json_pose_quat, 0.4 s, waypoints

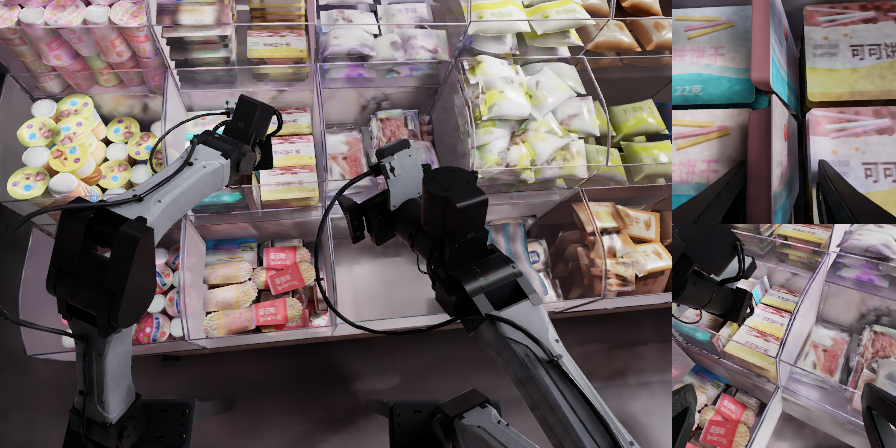R 345 -109 450, 74 47 -48, 53 -85 -1, 98. L 525 114 255, 59 7 -80, 11 -99 -1, 43. Camera 58 -25 971, 39 -6 -92, 0 -100 7
{"right": {"position": [0.345, -0.109, 0.450], "rotation": [0.142, -0.827, -0.235, -0.490], "gripper": 0.098}, "left": {"position": [0.525, 0.114, 0.255], "rotation": [0.021, -0.948, -0.052, -0.312], "gripper": 0.043}}

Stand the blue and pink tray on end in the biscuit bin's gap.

{"right": {"position": [0.345, -0.109, 0.451], "rotation": [0.142, -0.828, -0.235, -0.490]}, "left": {"position": [0.522, 0.126, 0.314], "rotation": [0.018, -0.945, -0.056, -0.321]}}
